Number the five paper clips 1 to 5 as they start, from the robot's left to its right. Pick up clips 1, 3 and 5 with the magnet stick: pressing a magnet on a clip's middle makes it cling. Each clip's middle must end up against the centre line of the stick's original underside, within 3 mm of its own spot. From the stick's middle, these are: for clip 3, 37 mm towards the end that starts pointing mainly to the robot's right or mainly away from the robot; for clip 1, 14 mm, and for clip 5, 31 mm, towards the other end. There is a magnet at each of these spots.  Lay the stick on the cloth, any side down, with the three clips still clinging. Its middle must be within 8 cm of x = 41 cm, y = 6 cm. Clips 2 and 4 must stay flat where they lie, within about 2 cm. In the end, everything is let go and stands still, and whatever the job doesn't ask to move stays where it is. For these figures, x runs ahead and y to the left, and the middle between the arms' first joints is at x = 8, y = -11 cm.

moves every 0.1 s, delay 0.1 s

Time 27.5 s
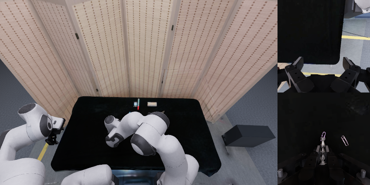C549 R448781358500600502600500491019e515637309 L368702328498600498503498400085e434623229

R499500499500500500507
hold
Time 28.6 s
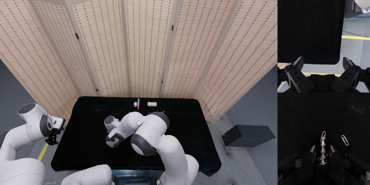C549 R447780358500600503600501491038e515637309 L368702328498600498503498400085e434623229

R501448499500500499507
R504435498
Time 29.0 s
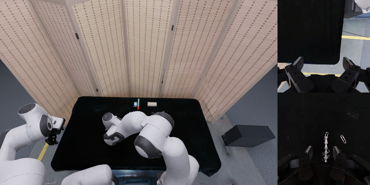C549 R446764360499600505600501491045e521630303 L368702328498600498503498400085e434623229

R508456492
R507478491496500499500
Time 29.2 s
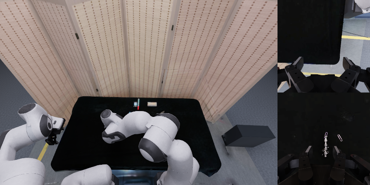C549 R446755360500600506600501491045e525627300 L368702328498600498503498400085e434623229

R506493491496500499500
R505501492495500499500
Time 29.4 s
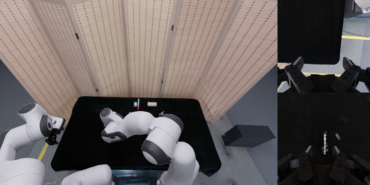C549 R447753360500600507600501491045e526625298 L368702328498600498503498400085e434623229

R504503493495500500500
R502502494496499500500
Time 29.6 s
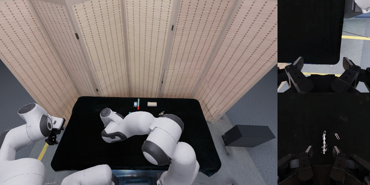C549 R447753360500600506600501491045e527625298 L368702328498600498503498400085e434623229

R501502494496499500500
R501501494496499500500
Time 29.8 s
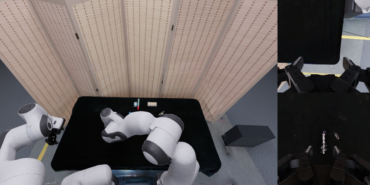C549 R448753360500600506600500490045e527625298 L368702328498600498503498400085e434623229

R501501495496499500500
R501501495496499500500
R501501495496499500500
R500501495496499500500
R500501495496499500500
R500501496497498500500
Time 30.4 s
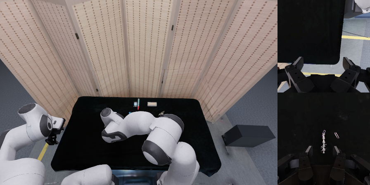C549 R448753359500600505599501490045e527625298 L368702328498600498503498400085e434623229

R501501496497498500500
R501501496497498500500
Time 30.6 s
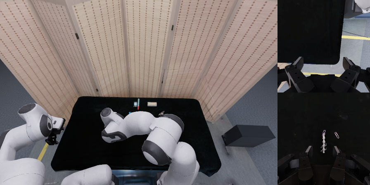C549 R448753359500600505600501490045e527625298 L368702328498600498503498400085e434623229

R501500497
R501500497
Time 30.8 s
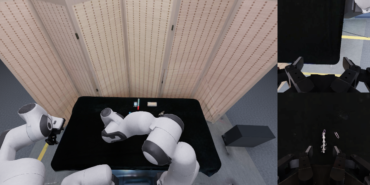C549 R448753359500600505600501490045e527625298 L368702328498600498503498400085e434623229

R501500497
R501500497
R500500497
R500500497
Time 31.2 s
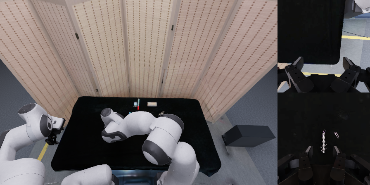C549 R448753359500600504600501491045e527625298 L368702328498600498503498400085e434623229

R500500497
R500500498
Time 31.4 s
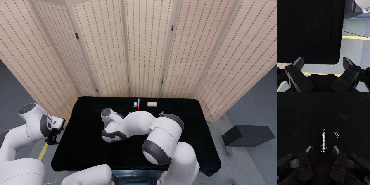C549 R448754359499600504600501491045e527625298 L368702328498600498503498400085e434623229

R501500498
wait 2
R501500498
R500500498
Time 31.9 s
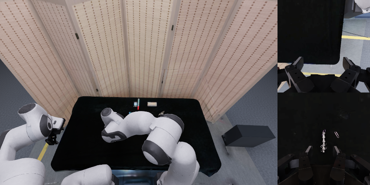C549 R448754359500600504600501491045e527625298 L368702328498600498503498400085e434623229

hold
hold
